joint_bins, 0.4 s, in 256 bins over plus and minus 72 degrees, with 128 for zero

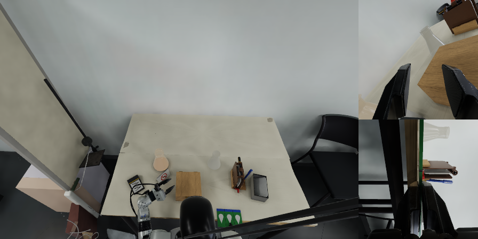R joints 44 -17 8 0 -78 -2 -55, 109 -209 2, 100 0 -1, 1 0 100, 3. L joints -8 20 18 -11 -7 -22 -60, 282 106 142, 55 -84 0, -66 -43 -61, 36. Camera -116 59 1077, 68 0 -73, -1 -100 -1

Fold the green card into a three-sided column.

136 117 124 106 135 121 143 0 119 122 122 148 121 92 123 106
